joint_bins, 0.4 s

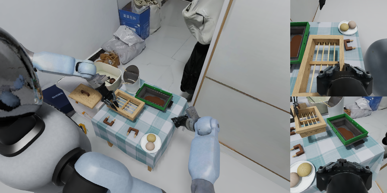R joints -30 34 -8 83 25 -21 -55, 525 -232 97, 29 63 -72, 91 -42 0, 1. L joints -23 -35 78 -100 -44 20 40, 417 83 101, -1 -56 -83, -100 1 1, 16. Camera -26 -387 1001, 53 33 -78, 52 -86 0

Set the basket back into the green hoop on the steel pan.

128 128 128 128 128 128 128 5 123 108 118 129 115 149 124 0
